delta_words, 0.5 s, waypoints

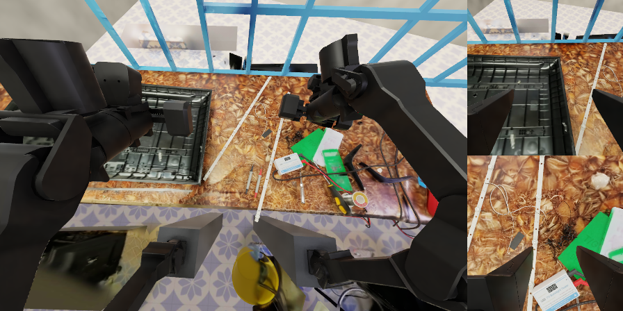R 220 406 261, 5 93 36, 98 3 -21, 46. L -170 280 209, 5 63 77, 100 1 -7, 86. Camera 561, 0 95 32, 100 1 0

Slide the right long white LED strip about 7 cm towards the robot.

R left 26 down 115 away 28 tipnear 21 cw 6 tipleft 4 close 14
